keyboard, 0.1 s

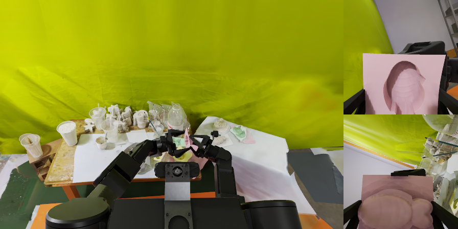R 115 779 693, -88 -20 43, -5 94 34, 84. L 97 780 694, 93 -35 4, 18 36 -92, 80. Camera 961, 2 67 75, 100 -3 0

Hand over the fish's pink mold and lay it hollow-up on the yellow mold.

R> a1 x11 L> x11
